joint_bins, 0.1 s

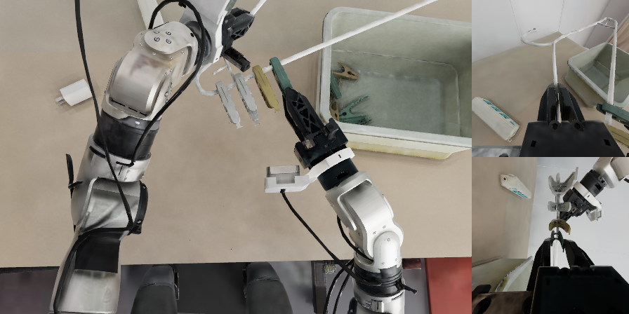R joints -26 -25 -2 -20 -55 -20 34, 364 -66 203, 84 54 -3, -4 13 99, 21. L joints -92 16 -14 46 -27 60 -20, 475 0 212, 68 -55 -48, -59 -80 7, 6. Camera 151 12 701, 24 -2 -97, 7 -100 4

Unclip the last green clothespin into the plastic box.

128 128 128 128 128 128 127 21 128 128 128 128 128 128 128 0
